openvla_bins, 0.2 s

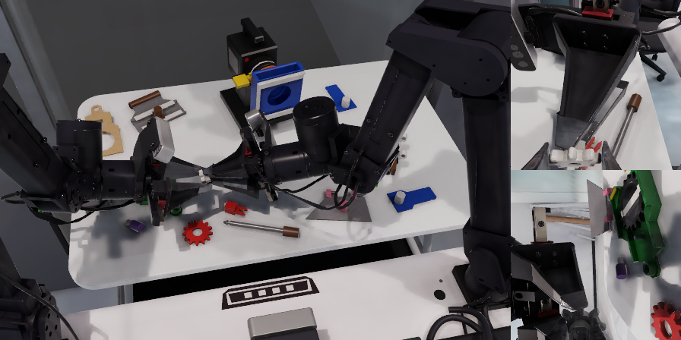R -64 10 786, -96 17 20, 27 60 75, 12. L -88 15 784, 93 -1 37, 26 71 -65, 35. Camera 698, 0 -65 -76

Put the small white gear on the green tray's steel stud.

128 128 128 128 128 128 1 128 128 128 128 128 128 136
